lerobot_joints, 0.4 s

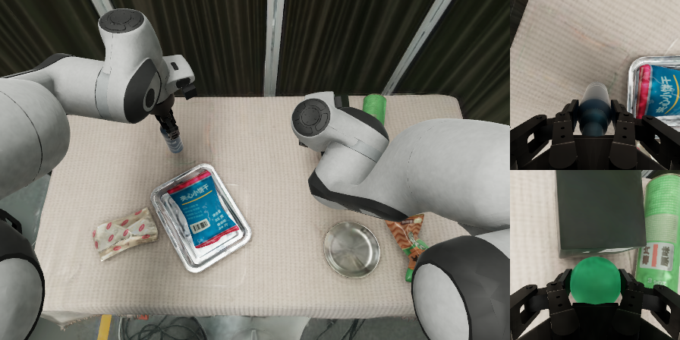R joints 3 32 8 -116 -59 152 13, 634 -159 67, 33 -29 -90, 1 -95 31, 53. L joints 16 23 -17 -112 10 133 5, 612 251 144, -1 1 -100, -84 -55 1, 38. Camera 205 12 871, 39 3 -92, 6 -100 0
{"right_j1.pos": 2.9, "right_j2.pos": 31.6, "right_j3.pos": 7.9, "right_j4.pos": -115.6, "right_j5.pos": -59.3, "right_j6.pos": 151.9, "right_j7.pos": 12.6, "right_grip.pos": 62, "left_j1.pos": 16.0, "left_j2.pos": 23.3, "left_j3.pos": -17.5, "left_j4.pos": -112.2, "left_j5.pos": 10.0, "left_j6.pos": 133.4, "left_j7.pos": 5.1, "left_grip.pos": 44}

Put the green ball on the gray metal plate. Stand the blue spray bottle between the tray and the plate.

{"right_j1.pos": 1.6, "right_j2.pos": 26.0, "right_j3.pos": 8.9, "right_j4.pos": -119.8, "right_j5.pos": -56.7, "right_j6.pos": 149.8, "right_j7.pos": 9.1, "right_grip.pos": 62, "left_j1.pos": 16.7, "left_j2.pos": 21.1, "left_j3.pos": -18.0, "left_j4.pos": -112.7, "left_j5.pos": 8.6, "left_j6.pos": 132.2, "left_j7.pos": 6.8, "left_grip.pos": 33}
